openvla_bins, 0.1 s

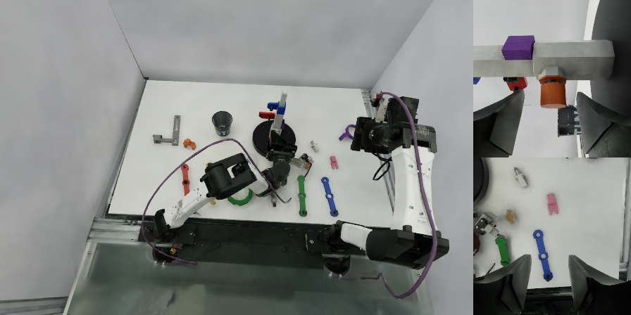R 407 -37 788, 8 -10 99, 99 11 -7, 45. L 147 -81 985, 13 -89 43, -4 43 90, 61. Camera 930, 0 -47 -88

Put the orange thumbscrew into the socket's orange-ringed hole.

128 128 128 128 128 128 123 128 128 128 128 127 128 171
